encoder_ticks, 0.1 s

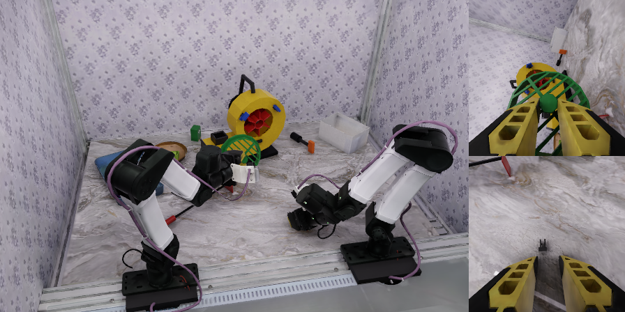R joints 67 72 9 10 31 34, 174 -122 15, 68 27 -68, 37 -93 0, 28. L joints -45 78 22 47 1 77, 285 35 180, 71 -68 -17, -28 -5 -96, 22. Camera -735 226 941, 80 -13 -58, -16 -99 0
2813,2867,2149,2166,2403,2436,28,1534,2933,2294,2580,2057,2919,22

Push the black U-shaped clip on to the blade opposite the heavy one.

2793,2908,2176,2192,2380,2401,28,1535,2939,2289,2593,2053,2922,0
